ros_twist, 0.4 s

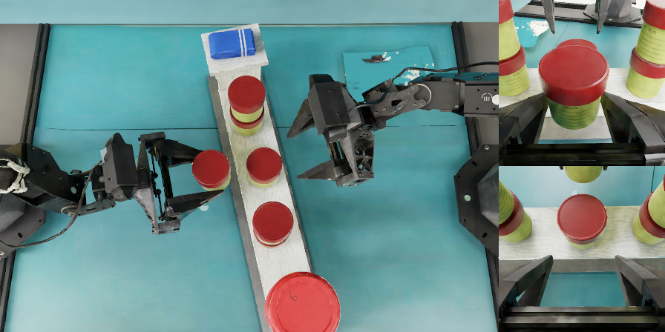R 49 -75 154, -14 67 -73, 98 22 1, 64. L 17 66 139, 21 -96 -20, -98 -21 0, 51. Camera -166 1 797, 29 1 -96, 0 -100 -1

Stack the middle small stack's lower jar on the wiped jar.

right_twist: {linear: {x: -0.001, y: 0.002, z: -0.003}, angular: {x: 0.00, y: 0.00, z: 0.00}}
right_gripper: {position: 0.065}
left_twist: {linear: {x: 0.000, y: 0.000, z: 0.000}, angular: {x: 0.00, y: 0.00, z: 0.00}}
left_gripper: {position: 0.035}
